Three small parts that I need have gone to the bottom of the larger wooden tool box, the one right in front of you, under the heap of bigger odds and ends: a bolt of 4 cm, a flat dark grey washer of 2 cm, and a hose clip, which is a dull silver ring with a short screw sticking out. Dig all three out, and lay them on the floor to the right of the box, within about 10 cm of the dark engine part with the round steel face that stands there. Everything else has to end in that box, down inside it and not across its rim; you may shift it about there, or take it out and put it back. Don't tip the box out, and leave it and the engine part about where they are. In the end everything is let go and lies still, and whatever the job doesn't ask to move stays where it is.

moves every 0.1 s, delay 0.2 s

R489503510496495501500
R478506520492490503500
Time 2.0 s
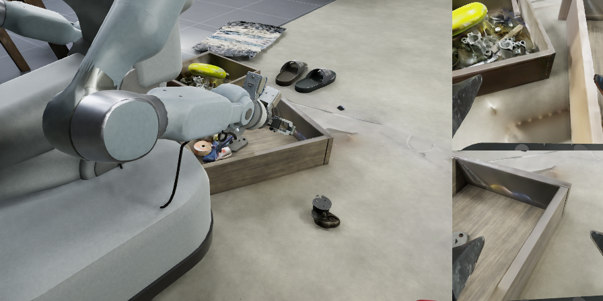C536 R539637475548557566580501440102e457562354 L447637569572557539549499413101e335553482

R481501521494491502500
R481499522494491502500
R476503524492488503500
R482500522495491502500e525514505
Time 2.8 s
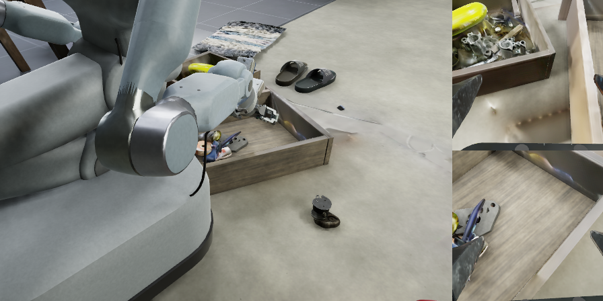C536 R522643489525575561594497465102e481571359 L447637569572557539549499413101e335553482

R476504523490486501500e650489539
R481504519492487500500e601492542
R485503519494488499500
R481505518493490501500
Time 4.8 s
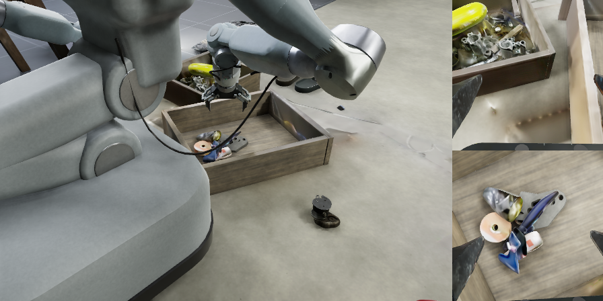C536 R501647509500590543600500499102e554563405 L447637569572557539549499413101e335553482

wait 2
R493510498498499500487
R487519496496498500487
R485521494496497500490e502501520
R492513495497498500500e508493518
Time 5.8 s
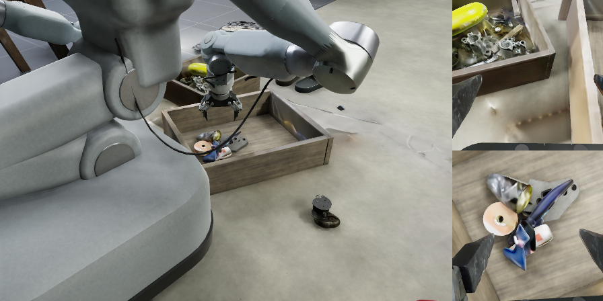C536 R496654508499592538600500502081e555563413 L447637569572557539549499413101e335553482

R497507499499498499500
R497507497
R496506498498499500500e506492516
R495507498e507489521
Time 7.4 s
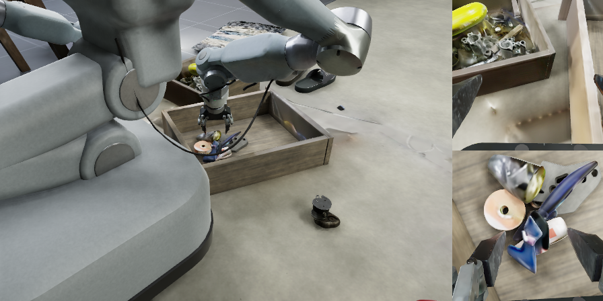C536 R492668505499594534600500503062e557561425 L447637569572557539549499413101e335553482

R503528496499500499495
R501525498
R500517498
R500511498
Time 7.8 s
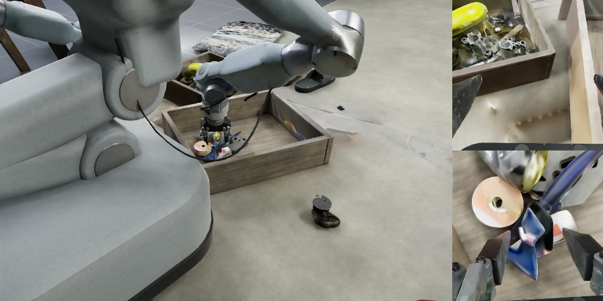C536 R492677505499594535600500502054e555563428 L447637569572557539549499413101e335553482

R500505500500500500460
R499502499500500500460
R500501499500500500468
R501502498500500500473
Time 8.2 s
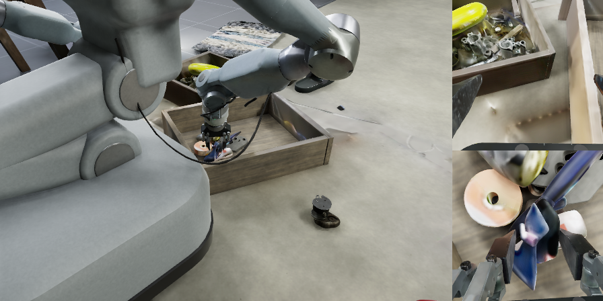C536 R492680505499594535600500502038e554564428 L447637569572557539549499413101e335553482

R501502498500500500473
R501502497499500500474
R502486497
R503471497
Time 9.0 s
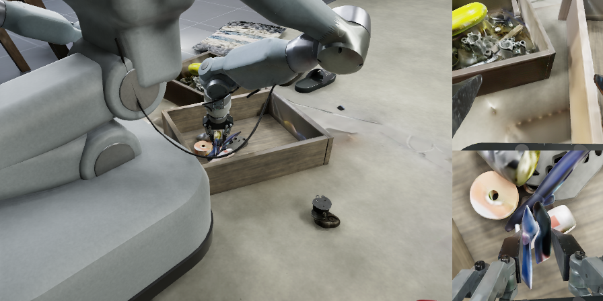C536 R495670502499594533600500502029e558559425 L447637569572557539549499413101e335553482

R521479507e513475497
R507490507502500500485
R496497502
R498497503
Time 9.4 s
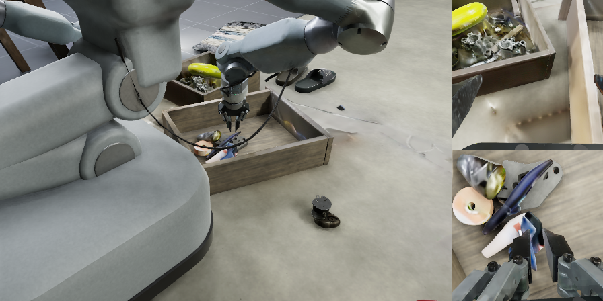C536 R506661503500594534600500502013e564549422 L447637569572557539549499413101e335553482

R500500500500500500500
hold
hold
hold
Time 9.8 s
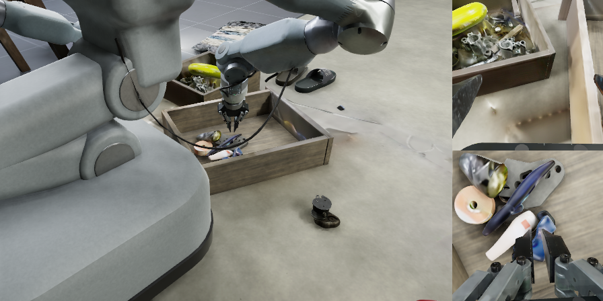C536 R506661503499594534600500502011e564549422 L447637569572557539549499413101e335553482

hold
R498500506500508500511
R497500510500516500511
R492500513501518501518
R492501512501518501513
R492501512501518500518
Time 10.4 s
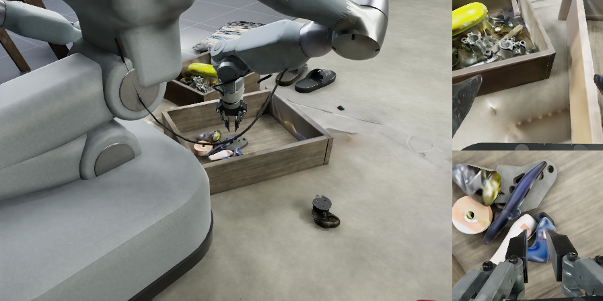C536 R505661506506594533599499483025e561554424 L447637569572557539549499413101e335553482

R492501513501518500513
R492501513501518501518
R494501512501518501513
R494501511501516500519
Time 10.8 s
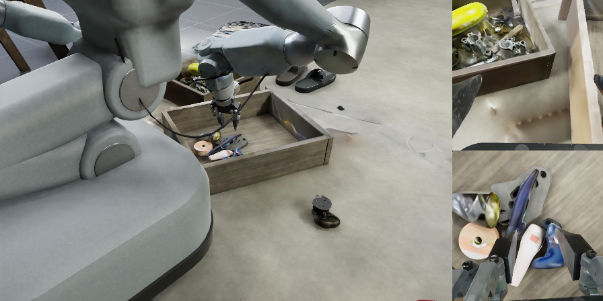C536 R503662510515594531591499458046e555563428 L447637569572557539549499413101e335553482

R494501510501514500513
R495501508500512501508
R496501507500511501513
R497500508501511500511
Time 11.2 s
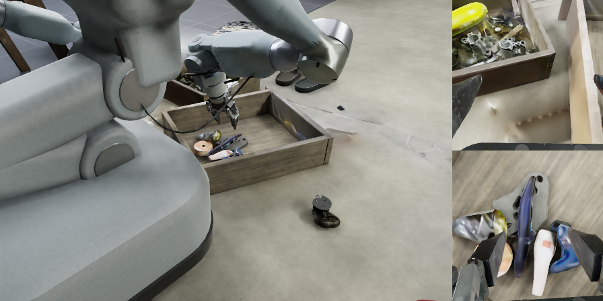C536 R502662513521594527580500440064e549569433 L447637569572557539549499413101e335553482

R496501508501511500508
R496501506500508501500
R498500503500503501500
Re501497504
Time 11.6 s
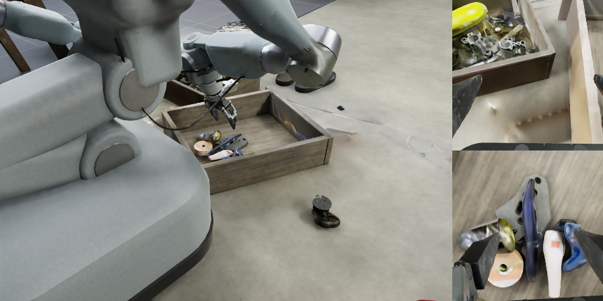C536 R501663515525594525571500430075e545572435 L447637569572557539549499413101e335553482

Re502497504
R500499502
R499499502
R499499502
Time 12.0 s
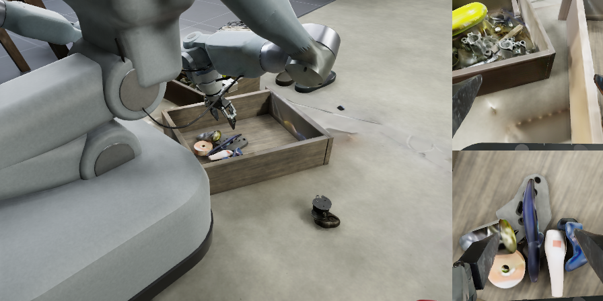C536 R501663516525594524570500429076e545572436 L447637569572557539549499413101e335553482

hold
hold
hold
hold
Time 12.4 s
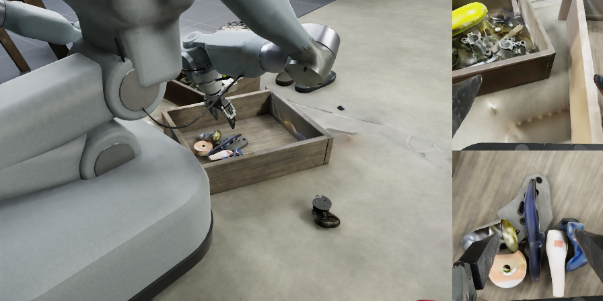C536 R500662516524594524570500429076e545573436 L447637569572557539549499413101e335553482

R494513495500502500474
R489526489500503500474
R488529484499502500482
R491527486499501500474
R492525490499501500478
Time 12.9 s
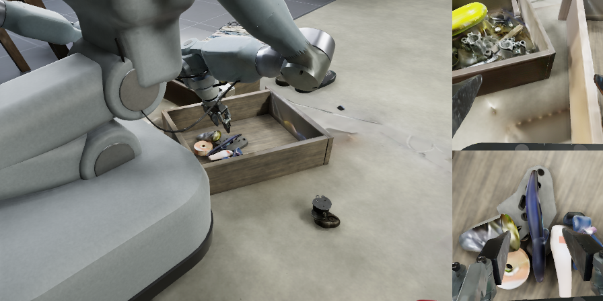C536 R497669514525594524568501427051e542575436 L447637569572557539549499413101e335553482

R492523490499501500485
R494518492
R497515494
R499513496
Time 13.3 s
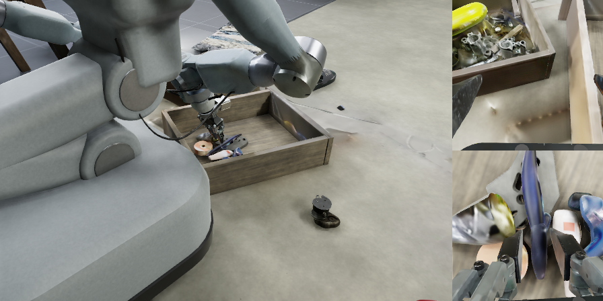C536 R495678511525594524567501426029e539578435 L447637569572557539549499413101e335553482

R500511497
R500510497
R499509498
R499509498
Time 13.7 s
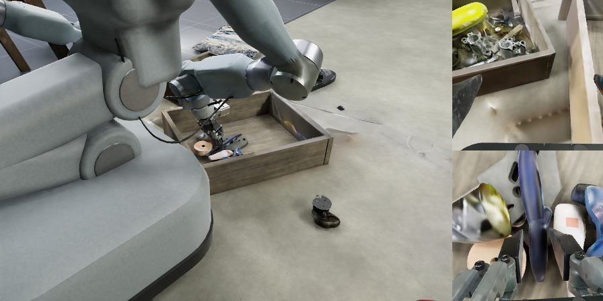C536 R494682511525594524567501426028e537580435 L447637569572557539549499413101e335553482

R499509497
R500507497
R500504497
R499502498
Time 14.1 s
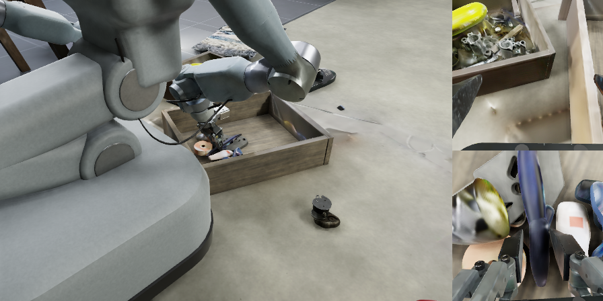C536 R494684510525594524567501426028e536580435 L447637569572557539549499413101e335553482

R499501498
R499501498
R499501498
hold
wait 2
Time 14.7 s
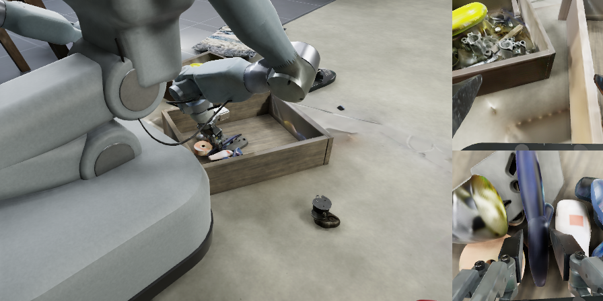C536 R494685510525594524567501426028e536580435 L447637569572557539549499413101e335553482

hold
R500500500500501500472
R500500500500501500472
R499500501500500500483
R499500501500500500482
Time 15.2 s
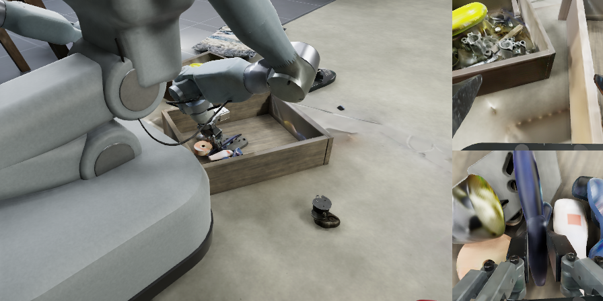C536 R494685510526594523567500425019e536580435 L447637569572557539549499413101e335553482

R499500501500500500482
R500484501
R500469501
R512460506501496500490
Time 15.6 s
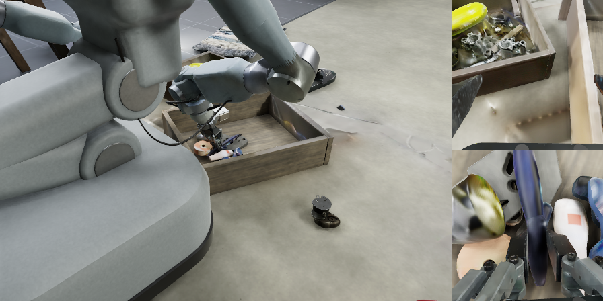C536 R494683509526594523567500425019e537579434 L447637569572557539549499413101e335553482

R521461508501492500490
R534465509501490499490
R538468511501487500490
R527480508501493499490
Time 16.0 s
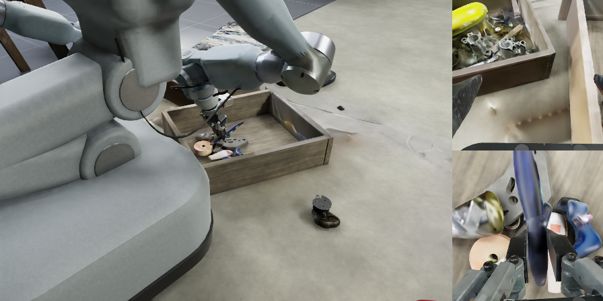C536 R500669510523594525574500433019e545573433 L447637569572557539549499413101e335553482

R512490506
R500497501
R501498501
R502498500
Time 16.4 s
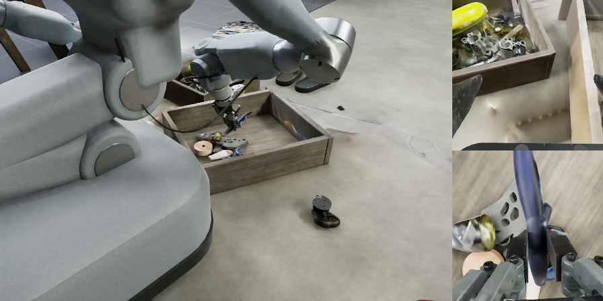C536 R506665513521594527579500438019e551567431 L447637569572557539549499413101e335553482

R502499500
R502499501
R502499501
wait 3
R515501503500492500490
R529502506500485500490
R528501503500490499490
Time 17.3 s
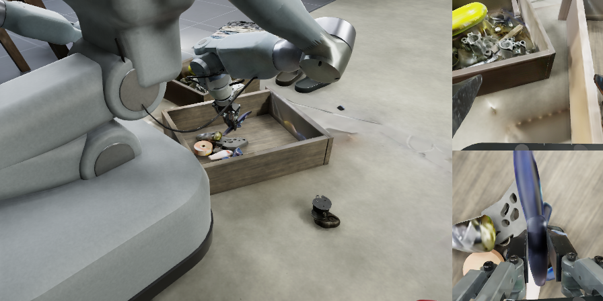C536 R507665513519594529582501442019e553565430 L447637569572557539549499413101e335553482

R527502503500489499490
R528504505500484500490
R529503502500490499490
R527502503499490499490e508487492
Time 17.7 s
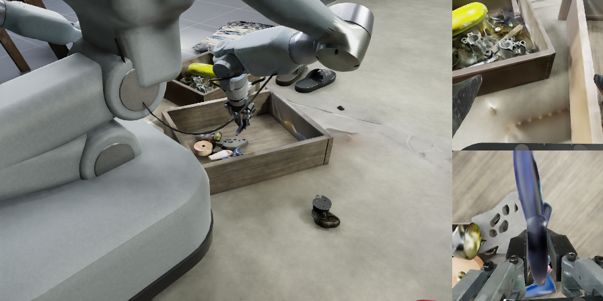C536 R519665516513594532591501460019e559558426 L447637569572557539549499413101e335553482

R528504504499484500490e510482493
R528502504500490499490
R530502503500490498490
R528504504499484500490
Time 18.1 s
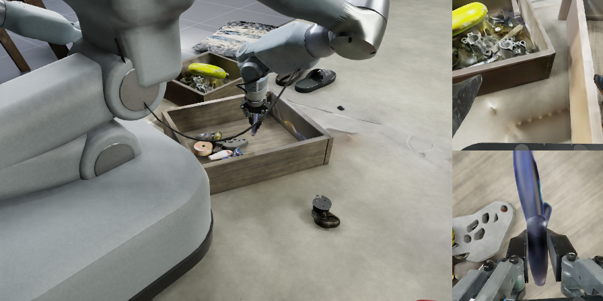C536 R530666518509594534597500474019e563550424 L447637569572557539549499413101e335553482

R529503501499490499490
R531502503500491499490e509477510
R529505503499485500490e509473515
R531502503499489498490
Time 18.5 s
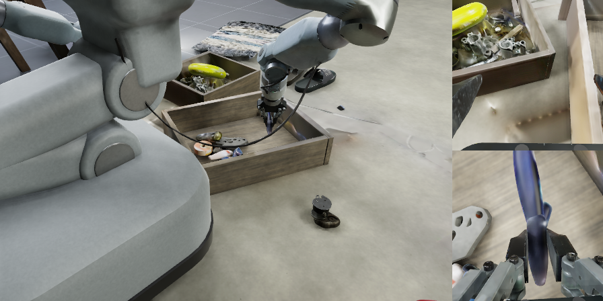C536 R538667519500594535600503493019e566544425 L447637569572557539549499413101e335553482

R529505502499489498490
R527509503499483500490
R530519503500489499490
R525525502500496498490
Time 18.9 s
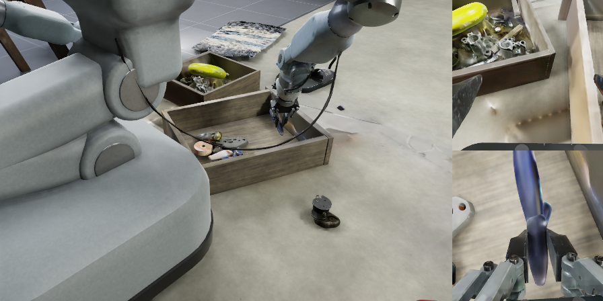C536 R548669521493594534599502516019e568538430 L447637569572557539549499413101e335553482

R510527497499497499490e495508517
R504523497e495508514
R503519497
R501517497
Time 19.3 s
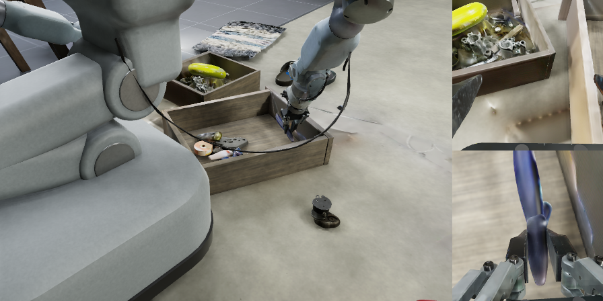C536 R555676523493593535598500520019e566539435 L447637569572557539549499413101e335553482

R499515497
R499512498
R498510498
R498510498
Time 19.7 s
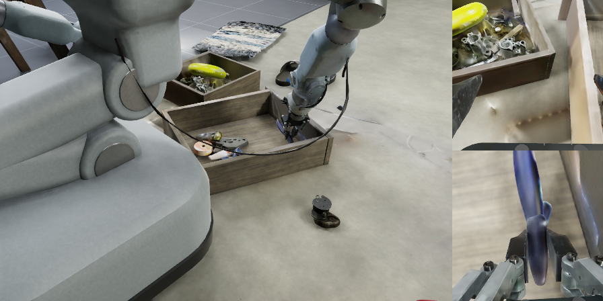C536 R556682523493593535598500520019e565542438 L447637569572557539549499413101e335553482

R498510498
R499510497
R499507497
R498504498
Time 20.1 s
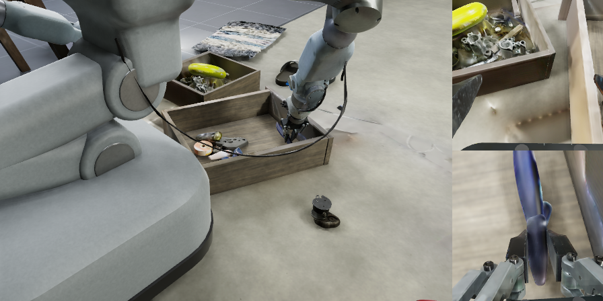C536 R556685523493593535598500520019e564544439 L447637569572557539549499413101e335553482

R498502499
R498502499
R498502498
R498502498
R498502499
hold
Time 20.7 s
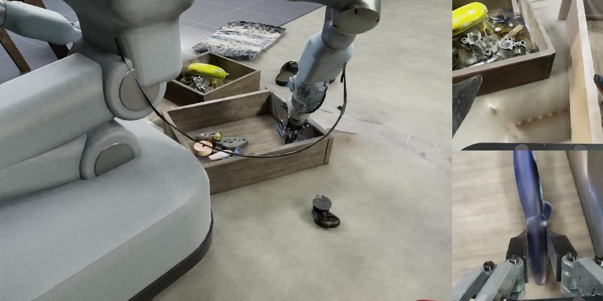C536 R556686522493594535598500520019e563545439 L447637569572557539549499413101e335553482

hold
hold
hold
R500500500500500500516
R500500500500500500516
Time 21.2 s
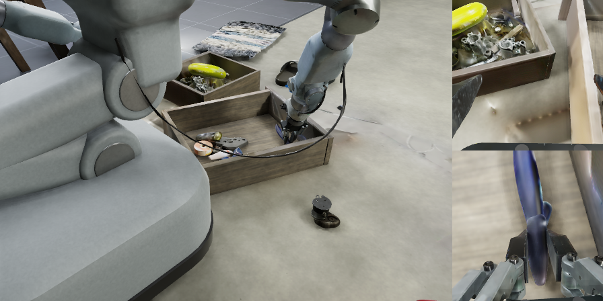C536 R555686522493594534598500520019e563545439 L447637569572557539549499413101e335553482

R500500500500500500513
hold
hold
hold
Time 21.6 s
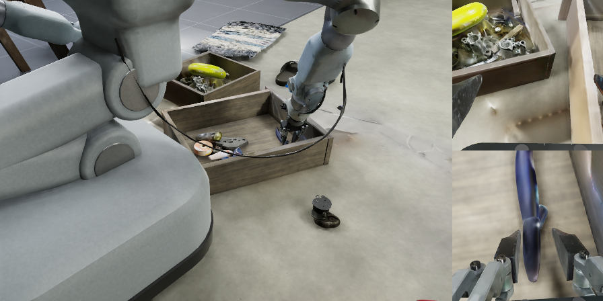C536 R555686522493594535598500520033e563544439 L447637569572557539549499413101e335553482

hold
R499477499
R497454500
R482450505501494500507
R462458508501488501507
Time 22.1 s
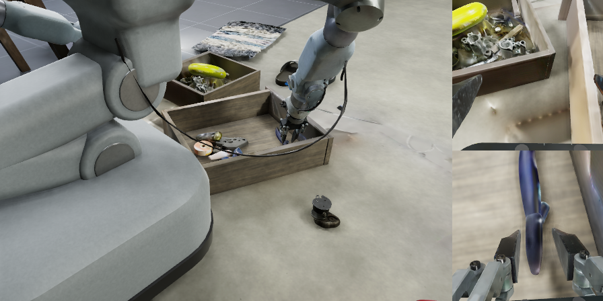C536 R555681521493594533598500520033e565542437 L447637569572557539549499413101e335553482

R456476503500487501511
R461487501500488500508
R462493500499489500505
R476495501500493501500
